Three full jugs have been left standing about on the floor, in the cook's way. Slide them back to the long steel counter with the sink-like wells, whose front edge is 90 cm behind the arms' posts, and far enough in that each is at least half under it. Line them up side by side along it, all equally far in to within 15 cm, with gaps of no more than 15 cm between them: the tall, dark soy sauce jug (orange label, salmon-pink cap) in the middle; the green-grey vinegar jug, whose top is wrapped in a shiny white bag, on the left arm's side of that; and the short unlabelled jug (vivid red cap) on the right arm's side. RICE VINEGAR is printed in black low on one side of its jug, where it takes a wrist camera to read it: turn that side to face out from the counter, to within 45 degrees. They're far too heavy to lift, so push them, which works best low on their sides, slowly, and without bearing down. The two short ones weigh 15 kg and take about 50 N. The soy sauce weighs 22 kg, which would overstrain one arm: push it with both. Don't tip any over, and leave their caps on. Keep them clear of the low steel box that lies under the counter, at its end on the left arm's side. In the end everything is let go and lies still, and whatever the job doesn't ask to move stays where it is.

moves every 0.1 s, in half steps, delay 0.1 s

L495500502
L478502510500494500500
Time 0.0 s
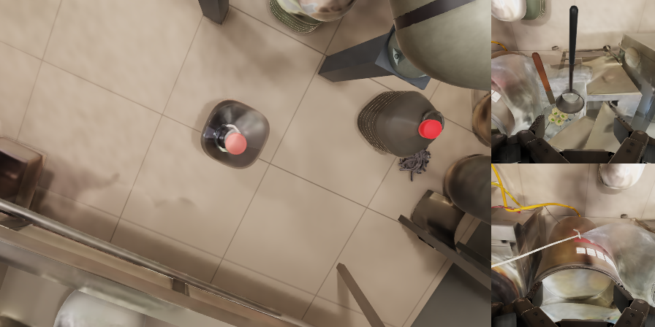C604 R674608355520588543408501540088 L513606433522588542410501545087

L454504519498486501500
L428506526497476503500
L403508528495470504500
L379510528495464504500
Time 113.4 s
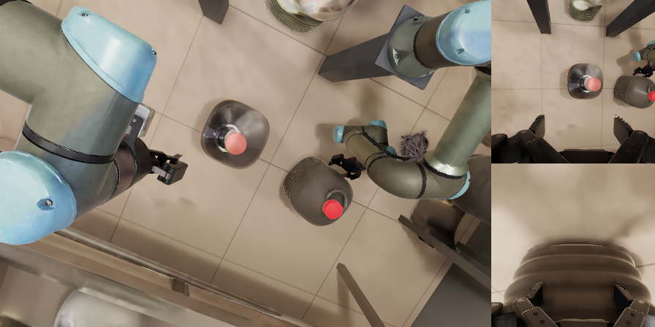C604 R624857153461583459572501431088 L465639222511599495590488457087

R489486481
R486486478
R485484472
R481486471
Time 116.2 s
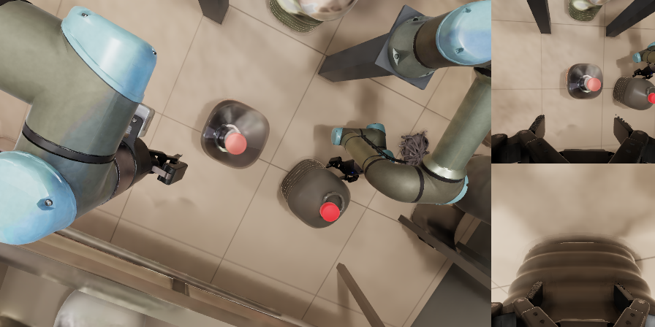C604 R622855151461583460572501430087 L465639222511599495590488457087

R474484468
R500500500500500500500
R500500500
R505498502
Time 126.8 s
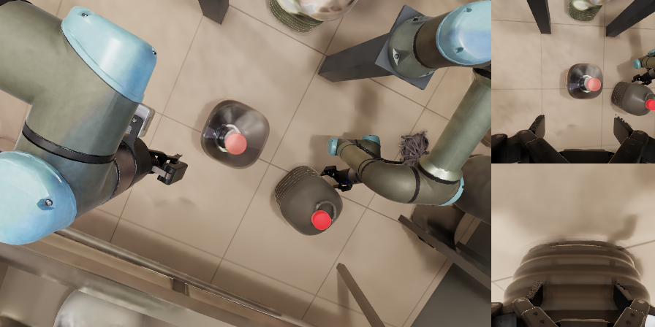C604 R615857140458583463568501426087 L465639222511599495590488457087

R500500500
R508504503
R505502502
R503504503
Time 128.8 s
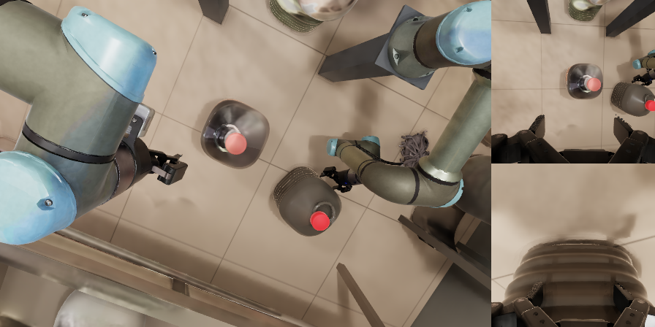C604 R614856139458583462568501426087 L465639222511599495590488457087

R505502502
R496494495498500501500
R491488489496502502500
R489484485
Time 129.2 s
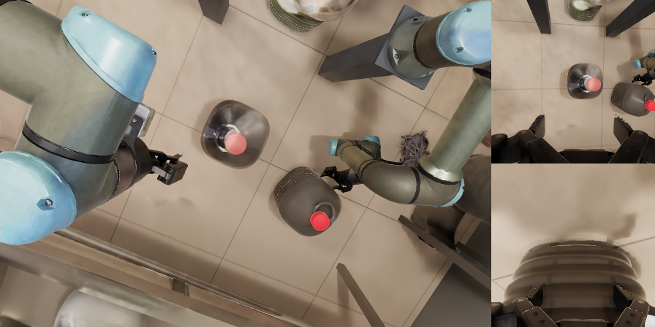C604 R614856138458582462568500426087 L465639222511599495590488457087

R491486484
R492488488
R491488484
R488486483
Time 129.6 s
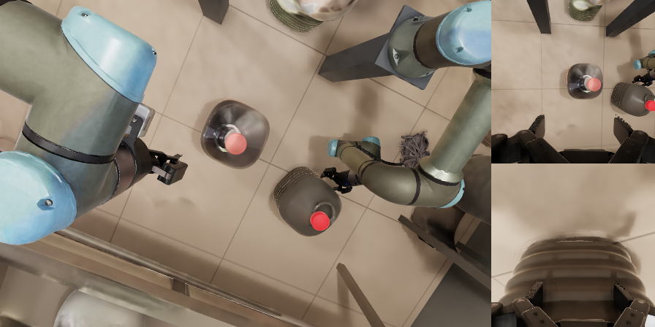C604 R614855138458582462567501426088 L465639222511599495590488457087

R487486482
R484484479
R483484477
R483482477
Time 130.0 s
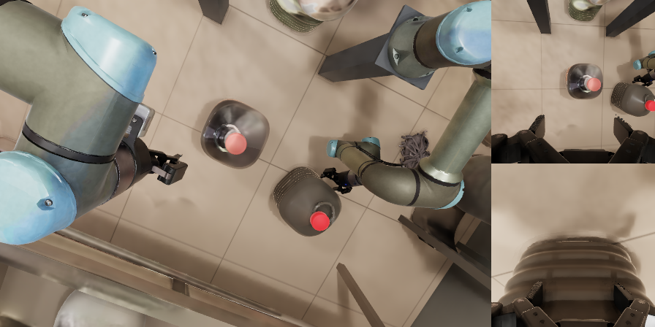C604 R613855137458583463568501426088 L465639222511599495590488457087

R483482477
R482482475
R480482474
R475478463494502501500
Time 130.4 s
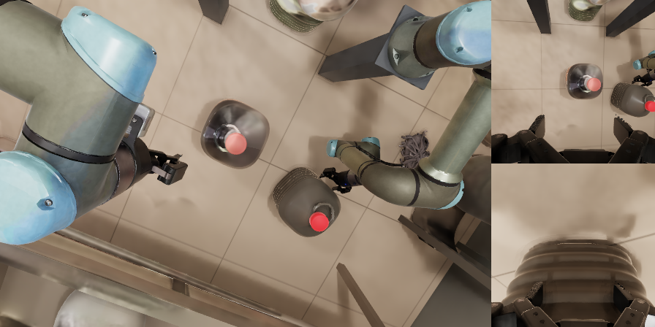C604 R613855137458583463567501426087 L465639222511599495590488457087

R474480466
R500500500500500500500
R500500500
R507502501
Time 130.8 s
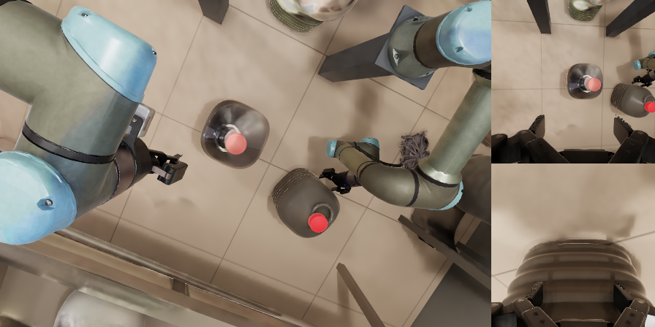C604 R613855137458583463568501426087 L465639222511599495590488457087

hold
R504502500
R496494495496500502500
R490488487494500501500
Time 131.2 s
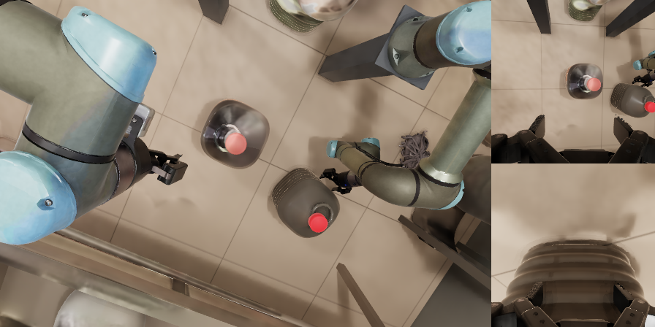C604 R613854137458583463568501426087 L465639222511599495590488457087

R489486485
R491488489
R493488490
R492488488
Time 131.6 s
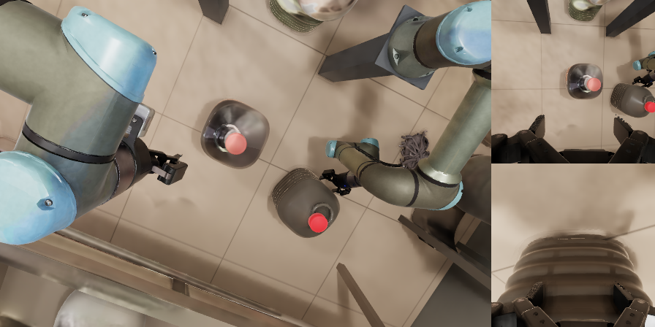C604 R612853136458582461568500426087 L465639222511599495590488457087

R489488485
R488488483
R485488481
R484486479
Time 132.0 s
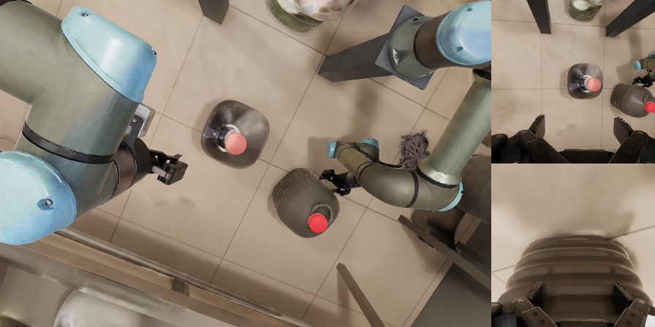C604 R612853136458582462568500427088 L465639222511599495590488457087

R482484475
R480486474
R500500500500500500500
R500500500
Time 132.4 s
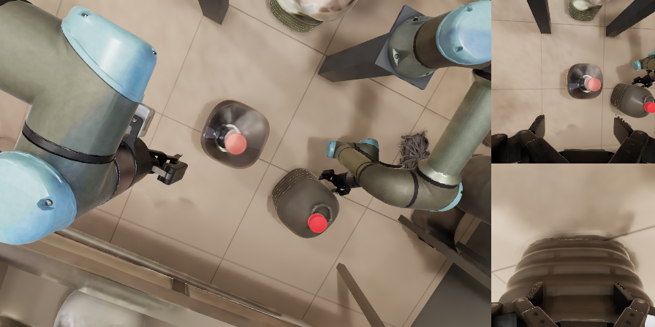C604 R611853136458583462568501427087 L465639222511599495590488457087

R509504505
R506502504
R505502502
R496492495498502501500
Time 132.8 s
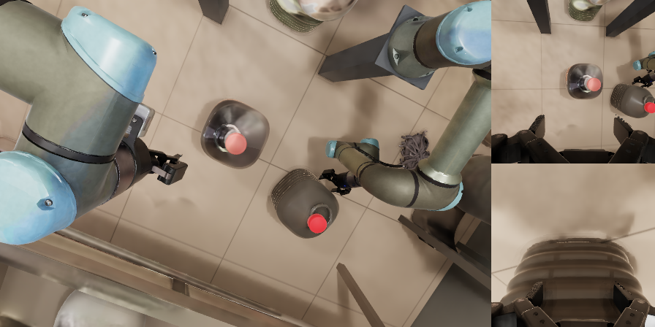C604 R612853136458583462568501427087 L465639222511599495590488457087

R490486487496502502500
R488484483
R489486485
R492488488
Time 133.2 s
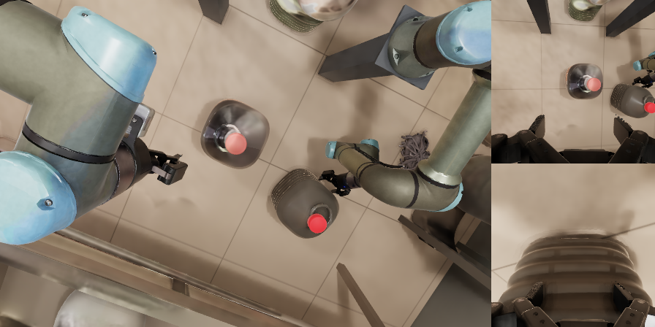C604 R611852135458582462568500426087 L465639222511599495590488457087

R491486484
R488486483
R486486480
R484484479
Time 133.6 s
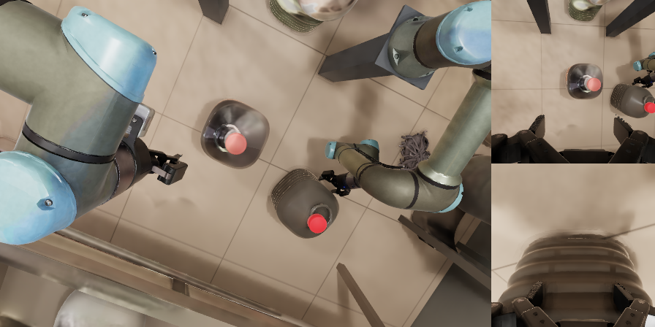C604 R611852135458583462568501427088 L465639222511599495590488457087

R483482477
R482482475
R482482475
R482482475
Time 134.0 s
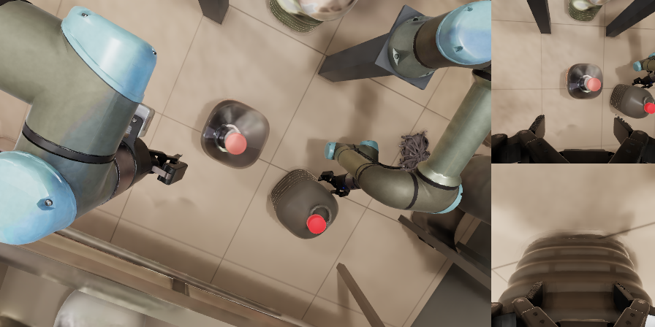C604 R610852135458583463568501427088 L465639222511599495590488457087

R482480475
R482480475495502502500
R479480472
R473474460492502501500
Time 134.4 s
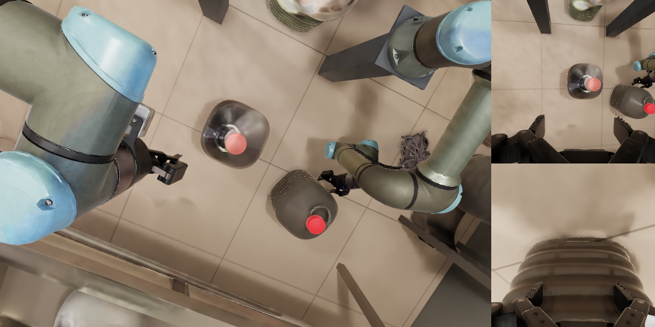C604 R610852135458583463568501427087 L465639222511599495590488457087

R473478464494502501500
R479478468494502501500
R473478464
R500500500500500500500
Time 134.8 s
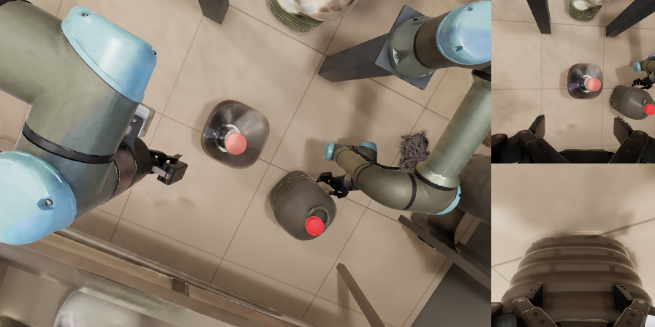C604 R608851133458583462568501427087 L465639222511599495590488457087

R500500500
R506500504
hold
hold
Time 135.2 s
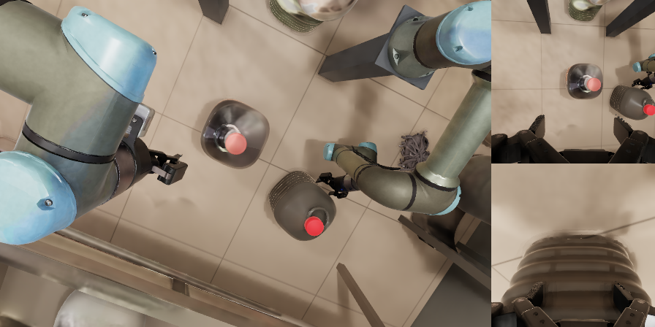C604 R608851133459583462568501427087 L465639222511599495590488457087

hold
R495492494498500501500
R489484485496502502500
R487482482
R489486485
R488484483
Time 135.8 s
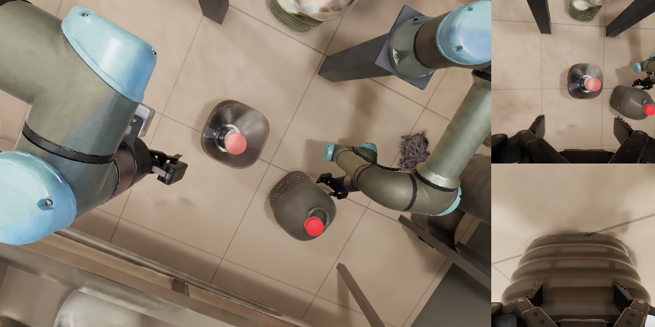C604 R608850132458583462568501426088 L465639222511599495590488457087

R487482482
R484482479
R483482477
R480482476495502502500
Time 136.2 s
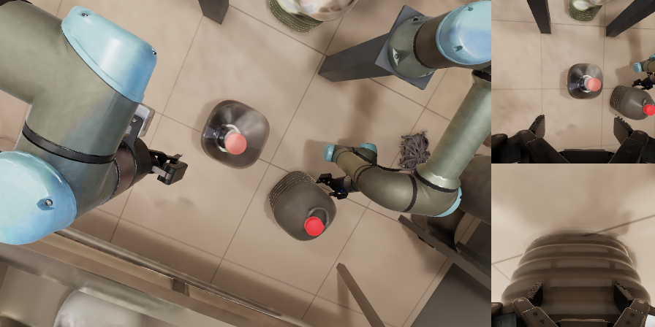C604 R607850132459583463568501427088 L465639222511599495590488457087

R480480474495502502500
R480482474495502502500
R479482472
R475478465494502501500
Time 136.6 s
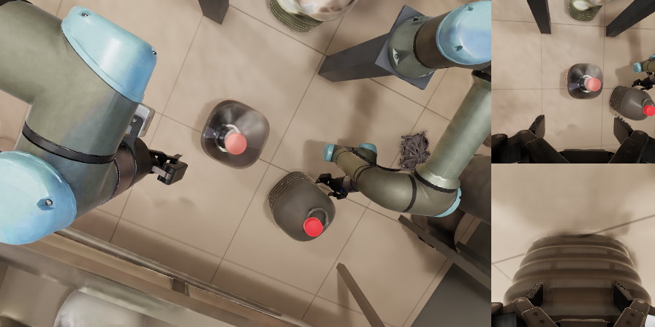C604 R607849132458583463568501427087 L465639222511599495590488457087

R474480466
R470476459494500501500
R472480467
R500500500500500500500
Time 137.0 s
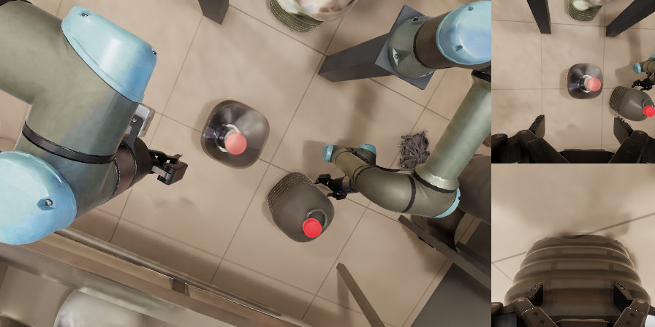C604 R606849131459583463568501427087 L465639222511599495590488457087

R500500500
R511504506
R506504504
R505502502
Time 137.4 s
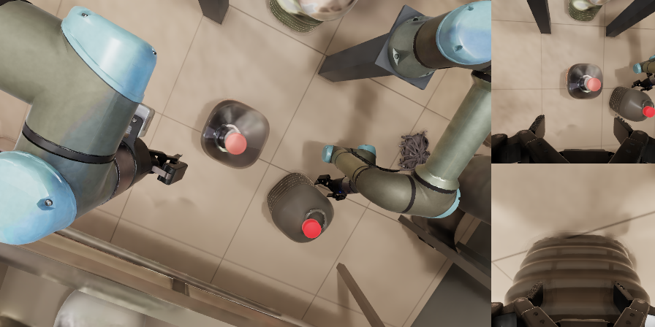C604 R606849132459583463568501427087 L465639222511599495590488457087

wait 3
R495494494496502502500
R489486485493502503500
R490486483493502503500
R492490488
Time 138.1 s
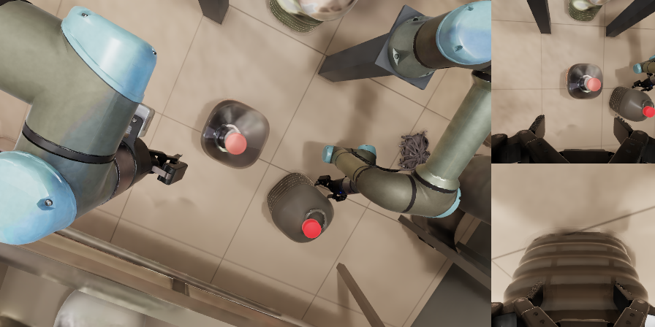C604 R605848130458582462567500426087 L465639222511599495590488457087

R493490490
R492488486
R489488485
R487488482
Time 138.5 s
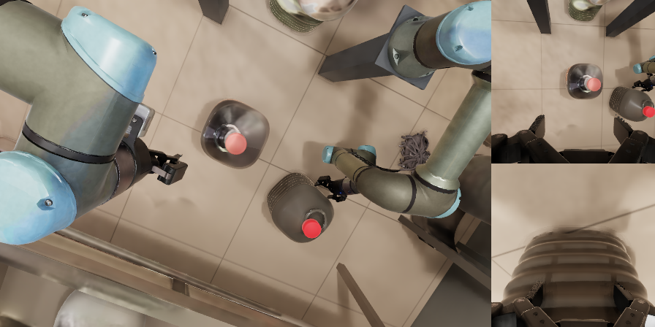C604 R605848130458582462568500426088 L465639222511599495590488457087

R485486481
R484484479
R479482472
R478484475
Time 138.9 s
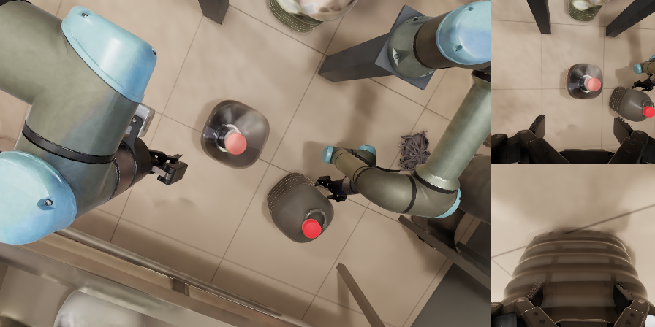C604 R605848130458582462568501426087 L465639222511599495590488457087

R474480468
R475484469
R500500500500500500500
R500500500
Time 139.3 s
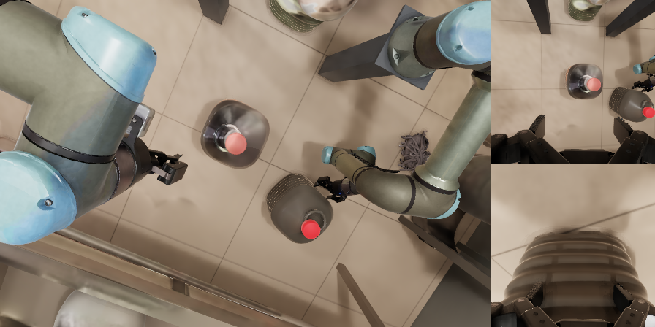C604 R605848130458583462568501426087 L465639222511599495590488457087

R504500500
hold
hold
hold
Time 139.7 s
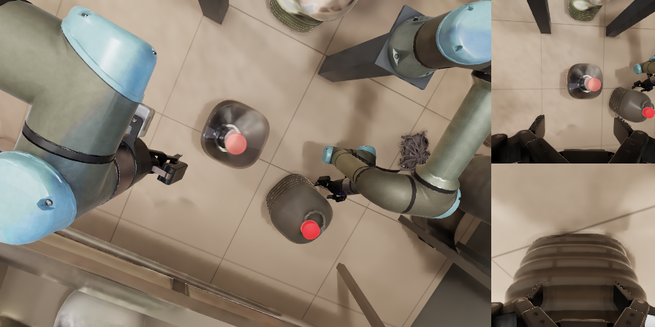C604 R605848130458583462568501426087 L465639222511599495590488457087

R504510505498500501500
R508522507
R511530510496502502500
R508528507
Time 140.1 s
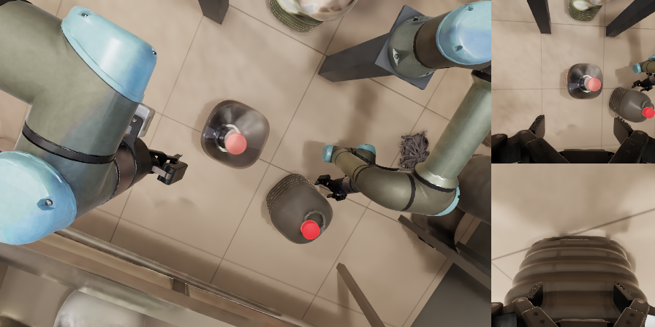C604 R606851131458582461568500426087 L465639222511599495590488457087

R505530506
R502532504
R502536504
R501526502
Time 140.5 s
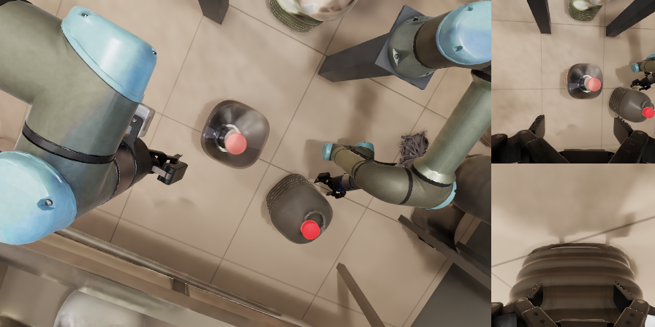C604 R607856132457581461567500426087 L465639222511599495590488457087

R495512494
R488502488
R484494483
R483488481
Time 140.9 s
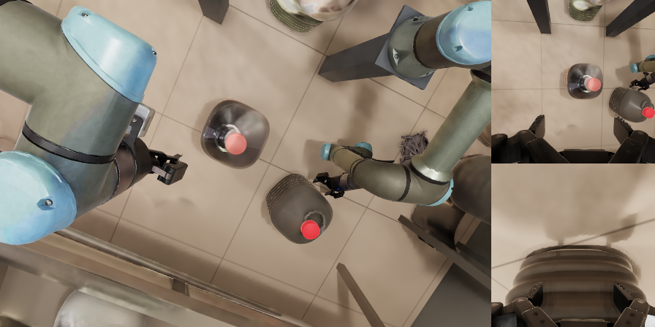C604 R605858130457581461567500426087 L465639222511599495590488457087

R488486483
R491486484
R493490490
R492488488
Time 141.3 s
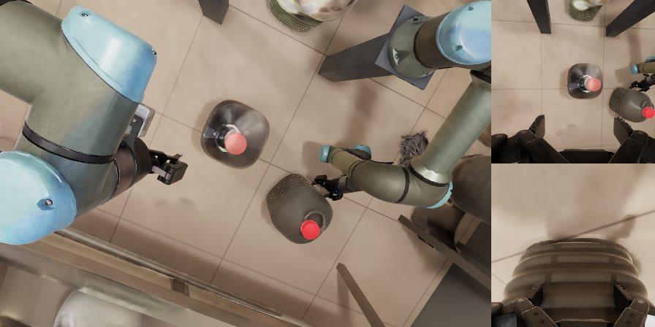C604 R604856128457582461567500426087 L465639222511599495590488457087

R490490487
R487490486
R485488482
R483486481
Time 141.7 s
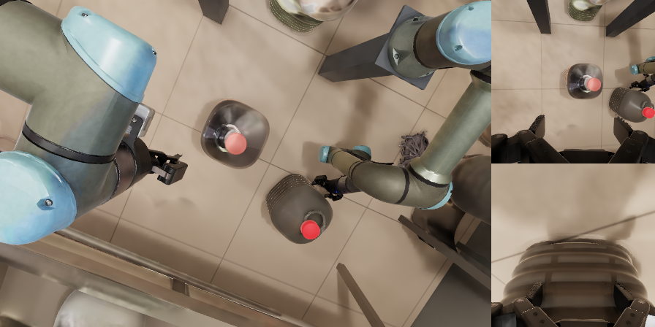C604 R604856128458582462567501426088 L465639222511599495590488457087

R484484479
R480486476
R500500500500500500500
R500500500
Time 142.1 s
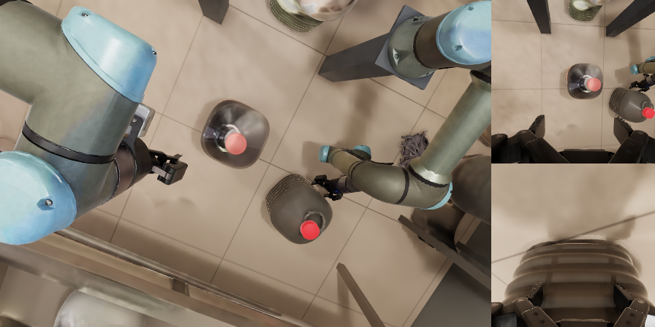C604 R603856128458582462567501426087 L465639222511599495590488457087

R506498504
R505498502
hold
R495490489496500502500
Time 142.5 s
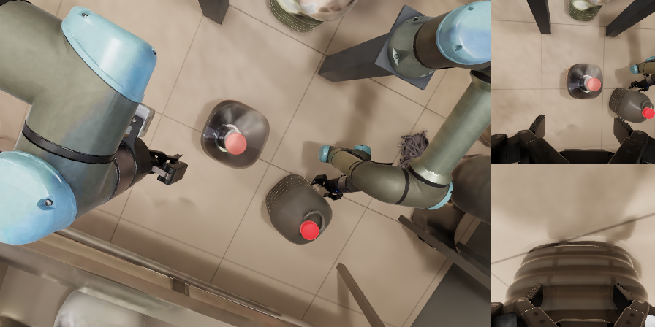C604 R604857129458582462567501426087 L465639222511599495590488457087

R487482482
R486482480
R489484485
R489484485
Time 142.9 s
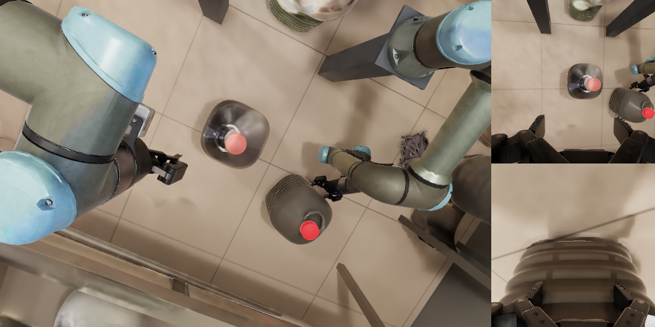C604 R603855128458582462568501426088 L465639222511599495590488457087

R487482482
R486482480
R483482477
R482480475
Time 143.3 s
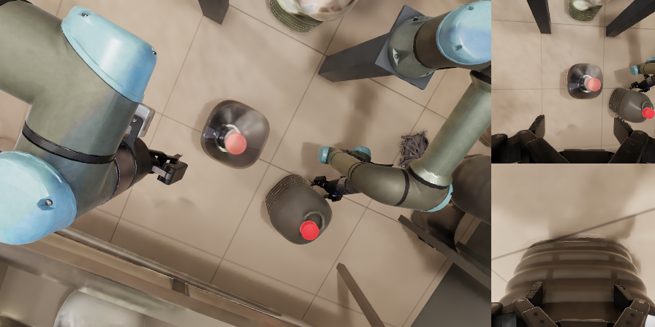C604 R603855128458583462568501427088 L465639222511599495590488457087

R481480473
R481480473
R481480473
R475476465494502501500
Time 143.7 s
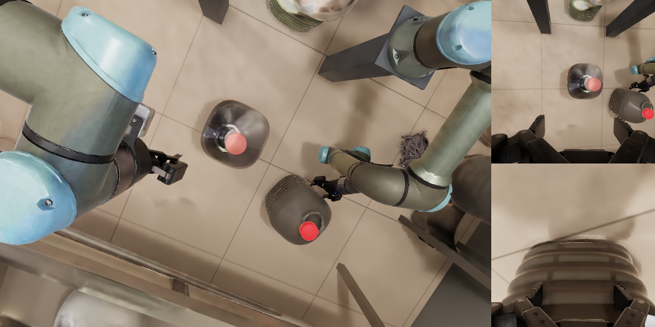C604 R602855127458583462568501427087 L465639222511599495590488457087

R474480468
R471474460494502501500
R473480464
R500500500500500500500
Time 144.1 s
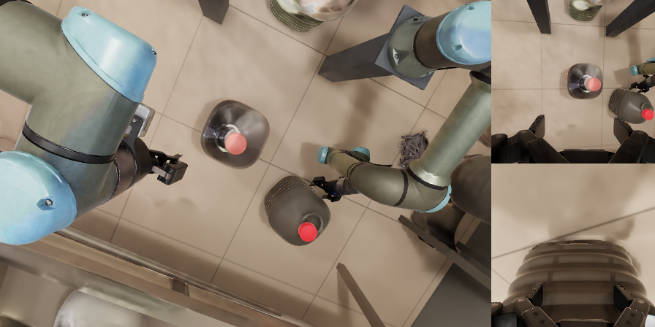C604 R601854127458583462568501426087 L465639222511599495590488457087

R500500500
R506500504
hold
hold
